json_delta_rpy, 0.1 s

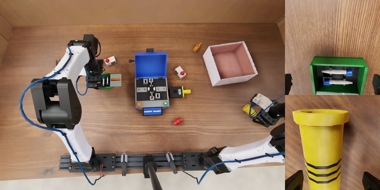R 196 -536 28, 3 1 -100, 67 -74 2, 69. L 383 242 56, -6 2 -100, 100 3 -6, 95. Camera 63 31 787, 31 -1 -95, -1 -100 0

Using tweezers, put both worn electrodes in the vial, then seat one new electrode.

{"right": {"rotation": {"roll": 0.2, "pitch": 0.2, "yaw": 0.0}, "grip": 0.73}, "left": {"position": {"x": 2.4, "y": 19.0, "z": 7.0}, "rotation": {"roll": 4.2, "pitch": 0.0, "yaw": -6.1}, "grip": 1.00}}
